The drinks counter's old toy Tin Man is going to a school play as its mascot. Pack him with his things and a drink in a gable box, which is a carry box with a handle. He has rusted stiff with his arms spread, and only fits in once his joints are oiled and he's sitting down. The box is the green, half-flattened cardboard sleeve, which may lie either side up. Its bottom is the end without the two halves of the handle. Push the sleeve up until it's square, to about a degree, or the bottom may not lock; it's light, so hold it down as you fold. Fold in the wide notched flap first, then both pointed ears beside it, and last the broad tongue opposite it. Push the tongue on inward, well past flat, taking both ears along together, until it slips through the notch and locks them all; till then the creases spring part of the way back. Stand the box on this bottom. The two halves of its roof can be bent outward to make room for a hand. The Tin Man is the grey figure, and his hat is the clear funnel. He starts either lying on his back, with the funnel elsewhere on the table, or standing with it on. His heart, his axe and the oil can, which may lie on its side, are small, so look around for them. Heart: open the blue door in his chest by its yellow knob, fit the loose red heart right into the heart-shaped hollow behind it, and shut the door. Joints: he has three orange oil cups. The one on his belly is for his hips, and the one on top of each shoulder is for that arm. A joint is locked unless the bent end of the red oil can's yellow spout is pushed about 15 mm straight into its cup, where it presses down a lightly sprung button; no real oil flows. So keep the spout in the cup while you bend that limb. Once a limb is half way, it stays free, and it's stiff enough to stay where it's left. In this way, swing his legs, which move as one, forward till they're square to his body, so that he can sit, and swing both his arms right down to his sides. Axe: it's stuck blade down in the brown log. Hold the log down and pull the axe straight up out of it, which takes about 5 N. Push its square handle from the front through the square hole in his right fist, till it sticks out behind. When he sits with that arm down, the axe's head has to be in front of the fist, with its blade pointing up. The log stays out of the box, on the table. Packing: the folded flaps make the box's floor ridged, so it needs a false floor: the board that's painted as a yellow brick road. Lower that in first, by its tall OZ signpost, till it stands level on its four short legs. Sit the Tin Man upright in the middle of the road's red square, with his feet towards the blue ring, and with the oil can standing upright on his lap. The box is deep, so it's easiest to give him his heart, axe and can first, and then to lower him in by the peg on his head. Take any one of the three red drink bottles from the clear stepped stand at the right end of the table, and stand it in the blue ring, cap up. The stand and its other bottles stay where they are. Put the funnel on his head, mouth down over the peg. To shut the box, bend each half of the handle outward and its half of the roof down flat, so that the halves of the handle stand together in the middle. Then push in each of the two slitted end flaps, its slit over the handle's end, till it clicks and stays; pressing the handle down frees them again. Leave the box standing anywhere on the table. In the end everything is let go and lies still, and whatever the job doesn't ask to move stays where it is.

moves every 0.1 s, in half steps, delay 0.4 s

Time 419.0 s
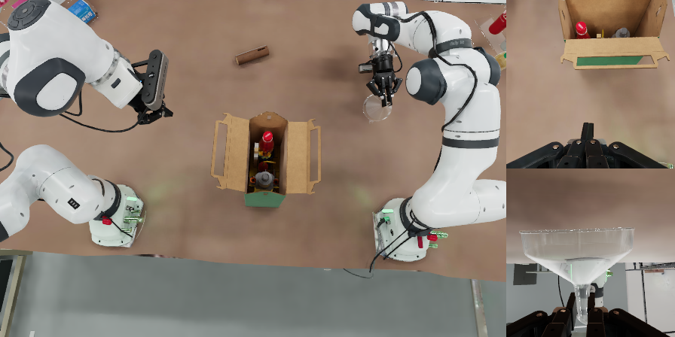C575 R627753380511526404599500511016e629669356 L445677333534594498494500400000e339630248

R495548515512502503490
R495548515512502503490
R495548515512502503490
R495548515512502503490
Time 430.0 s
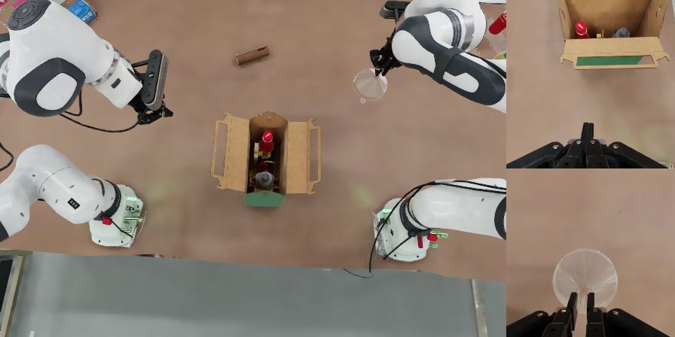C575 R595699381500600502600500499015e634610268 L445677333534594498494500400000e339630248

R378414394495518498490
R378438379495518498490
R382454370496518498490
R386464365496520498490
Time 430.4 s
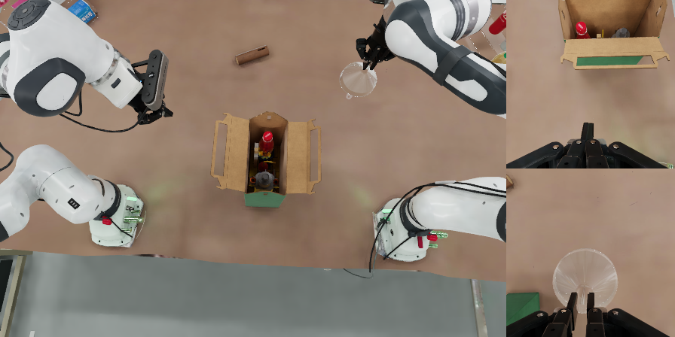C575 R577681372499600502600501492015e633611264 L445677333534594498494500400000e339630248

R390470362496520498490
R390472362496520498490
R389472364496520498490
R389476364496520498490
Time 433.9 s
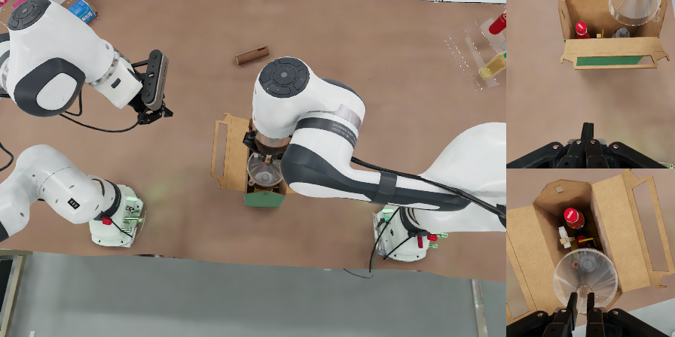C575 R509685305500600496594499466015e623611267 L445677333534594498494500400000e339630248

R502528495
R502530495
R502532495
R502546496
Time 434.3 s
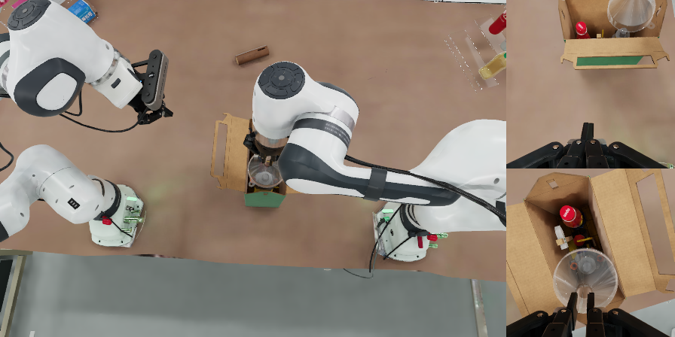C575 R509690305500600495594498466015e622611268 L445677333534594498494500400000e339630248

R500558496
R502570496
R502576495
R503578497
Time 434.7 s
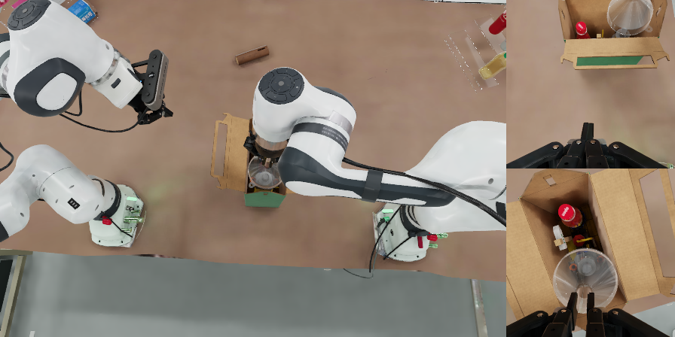C575 R510694305500600495594498466015e622611268 L445677333534594498494500400000e339630248

R503578497
R504578500
R504576502
R503564503
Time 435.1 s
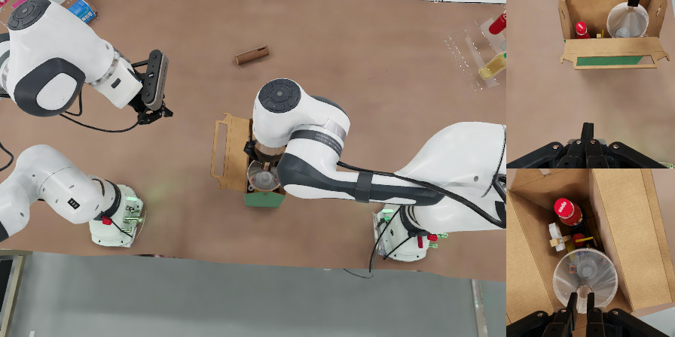C575 R509704305500600494594498466015e621611270 L445677333534594498494500400000e339630248

R503552503
R503540503
R503536503
R505534504
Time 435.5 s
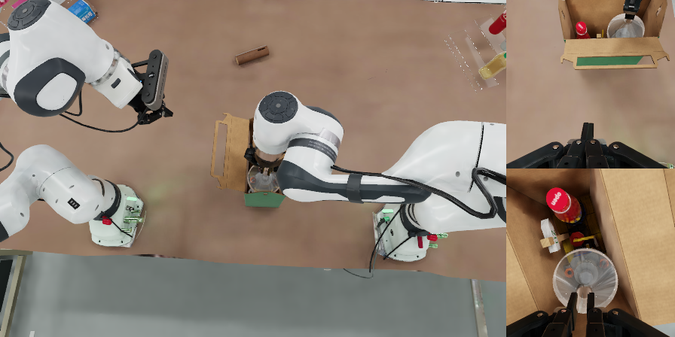C575 R509714304499600493595498468015e620611273 L445677333534594498494500400000e339630248

R505534504
R505526504
R505518504
R505512504
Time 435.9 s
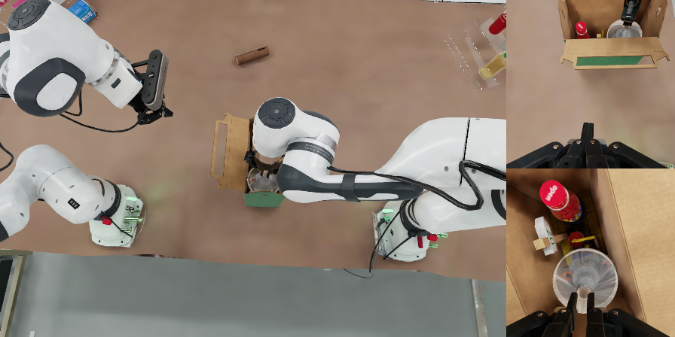C575 R509719304499600493595498468015e619611276 L445677333534594498494500400000e339630248

R504508506
R505506504504502502517
R503504503502502501517
R504504502502502501517
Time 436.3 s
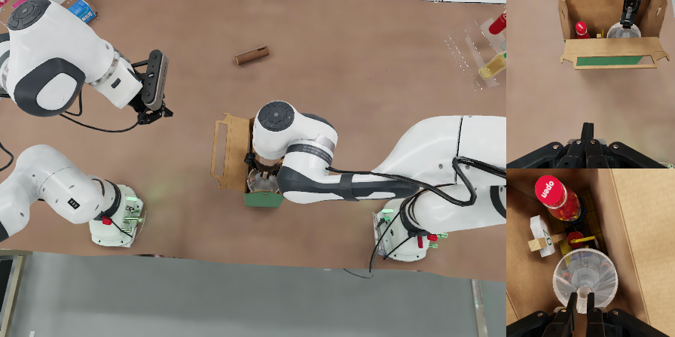C575 R509722304499600493595498468015e618612277 L445677333534594498494500400000e339630248

R505502502503500499508
R505502502
R505502502
R505502502
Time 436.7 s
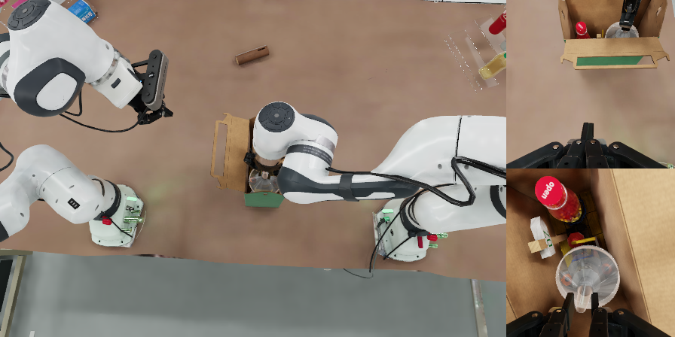C575 R509722305499600493595499467032e618612277 L445677333534594498494500400000e339630248

R505502502
R505502502
R504502502
R504502502
R502470501
R502440501
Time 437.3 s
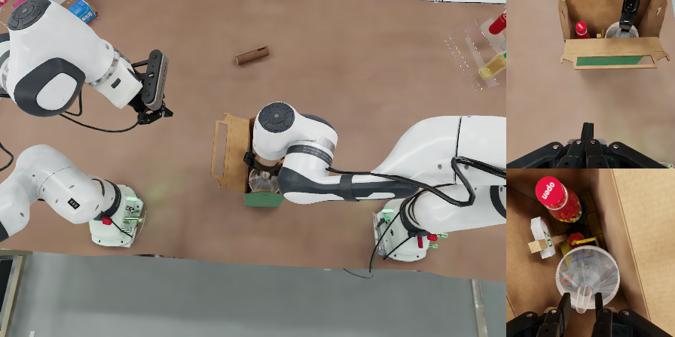C575 R509722305499600494595499468032e618612277 L445677333534594498494500400000e339630248

R502410501
R505390498
R509412495
R510442491
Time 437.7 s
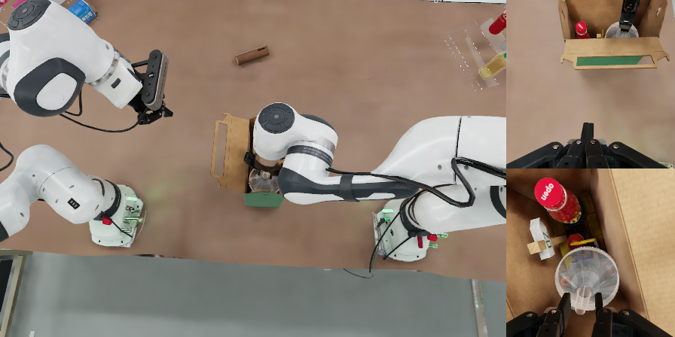C575 R509721305499600495595500468032e619611276 L445677333534594498494500400000e339630248

R513470490494498499500
R512484488492496499500
R511488490492496499500
R513490490493496497500
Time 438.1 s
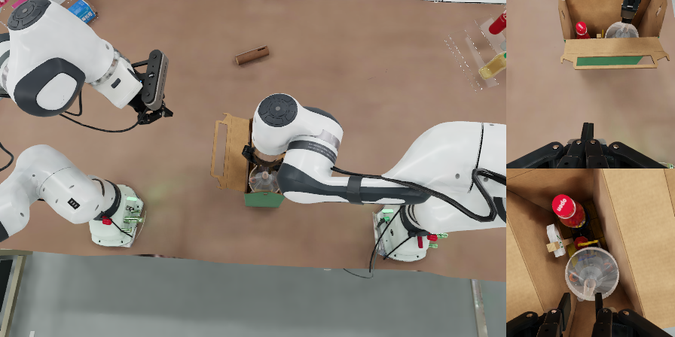C575 R508710306498600498594501466032e620611272 L445677333534594498494500400000e339630248

R511490490493496497500
R511490490493496497500
R511490490493496497500
R511490490493496497500
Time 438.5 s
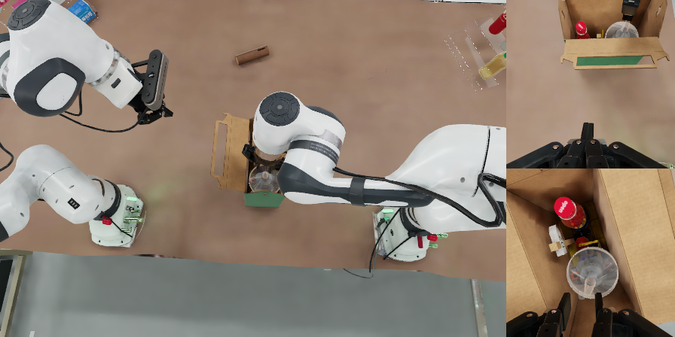C575 R508709306498600497594501465032e621611271 L445677333534594498494500400000e339630248

R511490490493496497500
R511490490492496499500
R509490489492496499500
R508488492494496499500
R506490492
R506490492
R506490492
R506490492
R505490493
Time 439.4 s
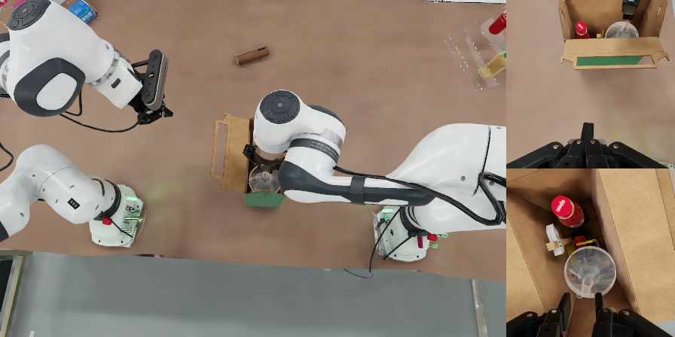C575 R509709306498600496594500466032e621611271 L445677333534594498494500400000e339630248

R504490495
R503492497
R502494496
R502496496
R501496498
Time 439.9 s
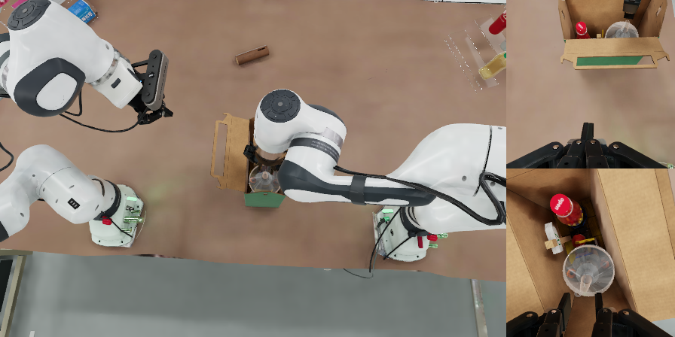C575 R509708305499600495594500467032e621611270 L445677333534594498494500400000e339630248

R501496498
R501496498
R501458498498500499493
R501420498498500499493
R500388500500500500489
R498372499502500501493
R513370501506482501495 L516506488
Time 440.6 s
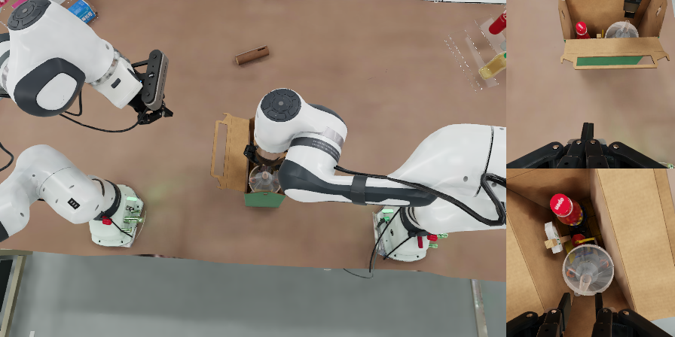C575 R510708305499600494594499467030e622611270 L445677333534594498494500400000e339630248

R524372504508466501500 L532512477
R550404511514442502500 L548518464
R569436517518426504500 L560522458
R586470518520414504493 L564524458
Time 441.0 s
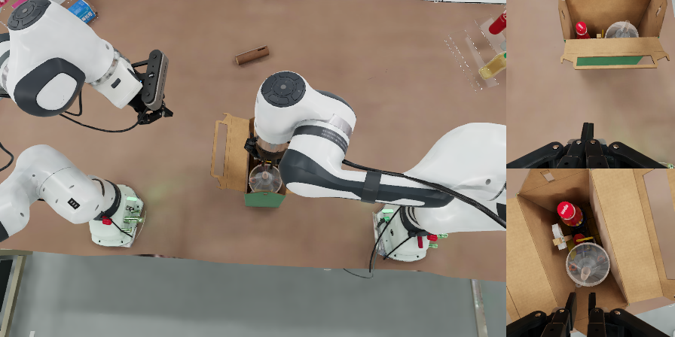C575 R510690305499600495595499469018e624611266 L445677333534594498494500400000e339630248

R597494518522410505493 L564526458
R604508521522406505493 L563528460
R603512525522406510500 L561528459
R599514528520406515494 L545524472
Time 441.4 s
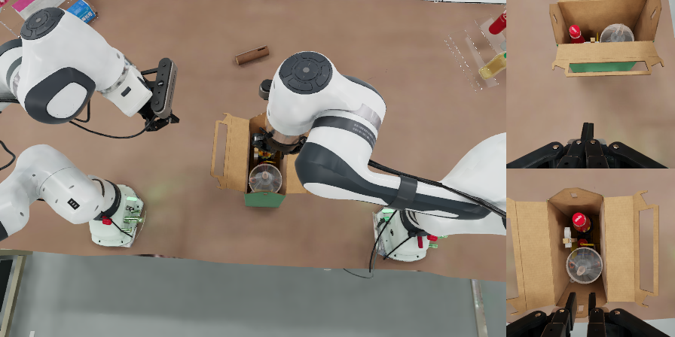C575 R517676307498600502600502503016e631612259 L451679327533594498493500400000e341629248

R596516529519406517500 L529518484
R595516528518404519493 L516512494
R594516526519404521500 L511508496
R590516524517404525500 L511506496
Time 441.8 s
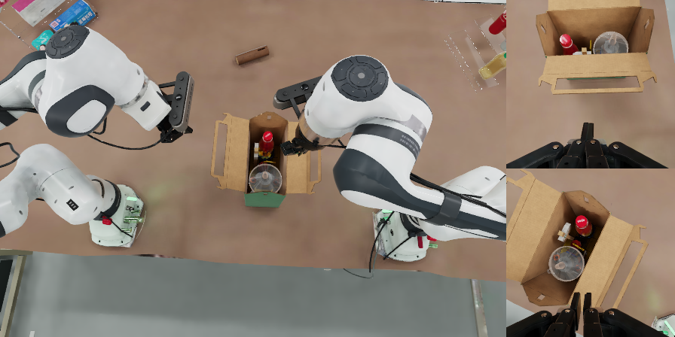C575 R532675308494600507586502550009e644615250 L459682321532595498493500400000e342628250

R588518523517406527500 L508506497
R581540520517412527500 L506506496
R573564519517420527500 L505506498
R544560515515446520498 L505506498
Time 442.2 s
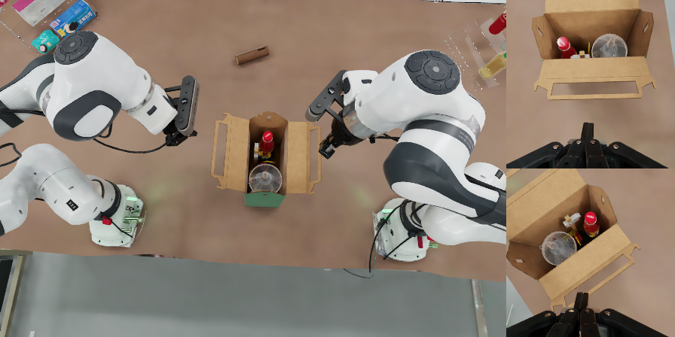C575 R548674312482598506551504586002e662621245 L461683321533594498493500400000e342627250

R521544511514470513498 L505506498
R501526512513488506498 L503506497
R493514516512496503498 L503506497
R489510519510500502498 L503506497
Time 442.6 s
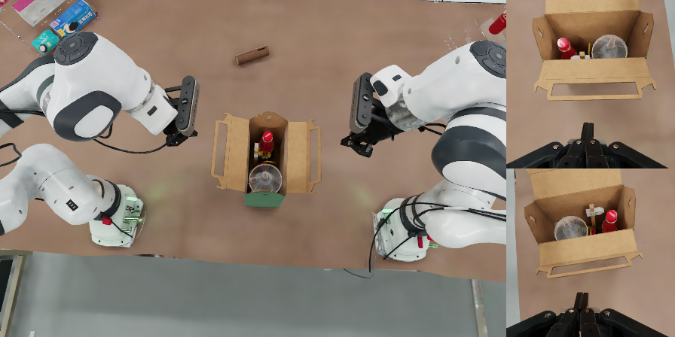C575 R560679313468595498511505599002e678628245 L461683321533594498493500400000e342627250

R489508521510502502498 L503504497
R491508520508502501498 L503504497
R491508520508502501498 L503504497
R491508520508502501498 L503504497
